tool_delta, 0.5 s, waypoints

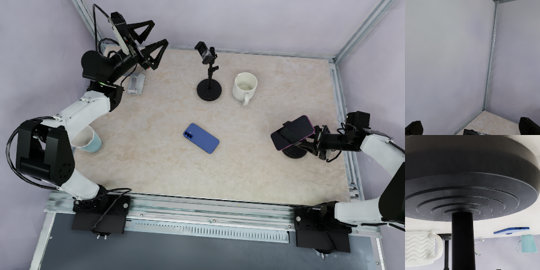R 389 809 299, -67 68 31, -43 -2 -90, 43. L -125 487 498, 80 -33 50, 48 -13 -86, 91. Camera 883, 1 93 37, 100 -1 0

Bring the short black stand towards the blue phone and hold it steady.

R500500500500500500457 L500500500500500501501
